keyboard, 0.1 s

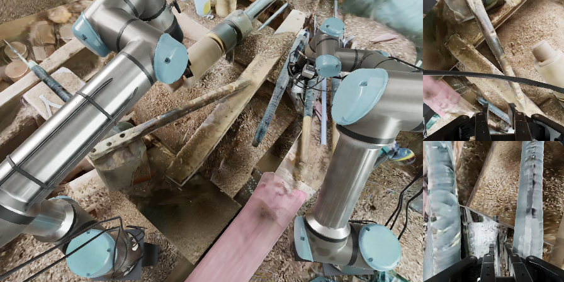R 356 931 722, -14 99 6, -94 -15 31, 19. L -80 581 499, 27 96 5, -19 0 98, 36. Camera 968, -2 91 42, 100 2 0

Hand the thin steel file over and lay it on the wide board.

R> w1 L> x1
